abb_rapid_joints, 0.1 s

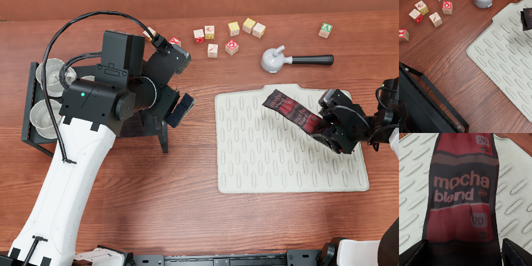R joints -17 88 58 -47 -34 -63, 316 -253 127, 35 47 -81, 76 -65 -5, 56. L joints -16 86 89 -58 15 22, 352 103 291, 47 -41 -78, -67 -74 -2, 100. Camera 25 36 895, 35 2 -94, -3 -100 -3
T_ROB_R: MoveAbsJ [-16.7,88.4,58.2,-47.0,-34.2,-62.8], vmax, fine, tool0;
T_ROB_R: g_MoveTo 56.3;
T_ROB_L: MoveAbsJ [-16.1,85.5,89.1,-57.6,15.0,21.8], vmax, fine, tool0;
T_ROB_L: g_MoveTo 99.8;

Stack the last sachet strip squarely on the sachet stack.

T_ROB_R: MoveAbsJ [-11.8,93.3,67.2,-53.6,-38.3,-73.9], vmax, fine, tool0;
T_ROB_R: g_MoveTo 15.5;
T_ROB_L: MoveAbsJ [-18.4,90.3,87.4,-55.2,22.9,33.0], vmax, fine, tool0;
T_ROB_L: g_MoveTo 100.1;
